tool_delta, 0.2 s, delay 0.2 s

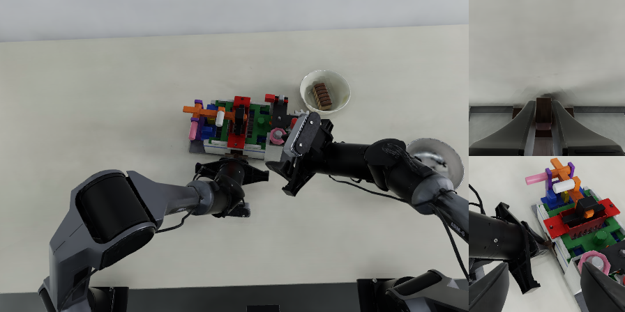R 76 655 290, -67 64 38, 51 1 86, 60. L -17 811 331, 9 78 63, -99 0 13, 12. Camera 830, -2 92 40, 100 2 0

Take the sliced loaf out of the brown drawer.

R500500500500500500501 L499500502500499500516
